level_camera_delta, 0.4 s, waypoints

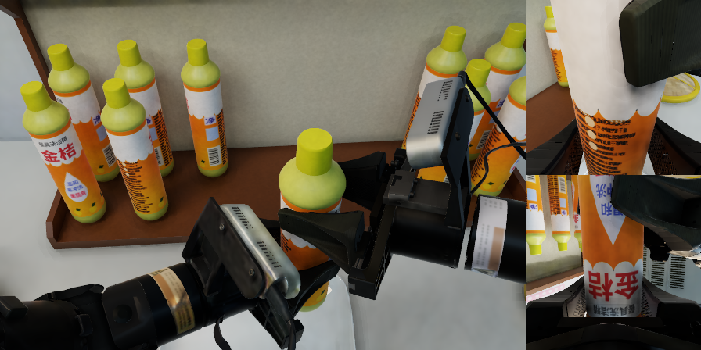R 33 288 245, -89 18 42, -42 -1 -91, 46. L 42 365 245, 84 21 49, 51 -1 -86, 48. Camera 550, -1 72 69, 100 1 0

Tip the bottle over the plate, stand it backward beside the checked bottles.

R501505499500500501456 L502498500501501501530
